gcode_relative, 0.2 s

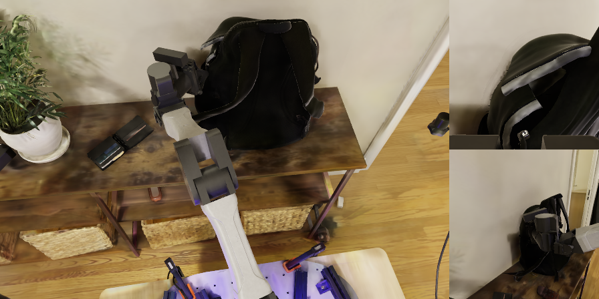R 674 27 249, 76 -64 -7, -61 -75 23, 6. Camera -70 93 999, 54 -9 -84, -16 -99 1

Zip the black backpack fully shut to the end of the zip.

G91 G1 X-1.3 Y-4.4 Z11.3 A-1.6 B1.1 C0.2 S0.0
